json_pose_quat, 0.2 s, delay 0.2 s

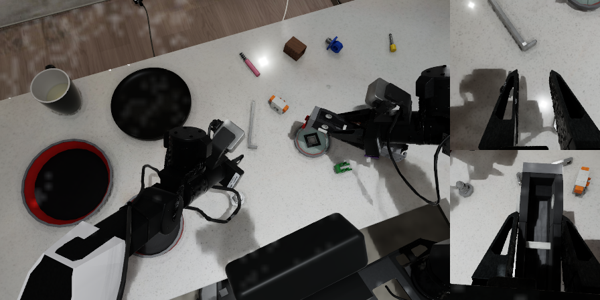R 313 -250 157, 55 61 -57, 65 -74 -16, 34. L 361 -48 101, 30 -68 -67, -90 -43 4, 26. Camera 186 51 718, 29 -13 -95, -41 -91 0
{"right": {"position": [0.313, -0.250, 0.157], "rotation": [0.229, -0.841, -0.277, -0.404], "gripper": 0.034}, "left": {"position": [0.361, -0.048, 0.101], "rotation": [0.231, 0.777, -0.480, 0.335], "gripper": 0.026}}

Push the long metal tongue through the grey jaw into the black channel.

{"right": {"position": [0.310, -0.299, 0.170], "rotation": [0.150, -0.894, -0.179, -0.382], "gripper": 0.000}, "left": {"position": [0.364, -0.075, 0.084], "rotation": [0.124, 0.835, -0.415, 0.340], "gripper": 0.025}}
